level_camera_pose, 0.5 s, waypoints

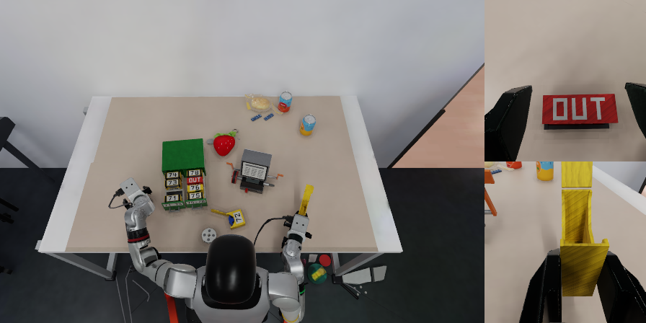R 237 996 367, 35 25 90, 94 -9 -34, 24. L -387 1020 451, -49 67 56, 76 2 65, 72. Camera 1107, 2 86 51, 100 -2 0
R559749342535525590594491466024 L403755363451567556576502565072

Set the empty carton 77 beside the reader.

R542756349550525583586496449020 L403755363451566556576502565073
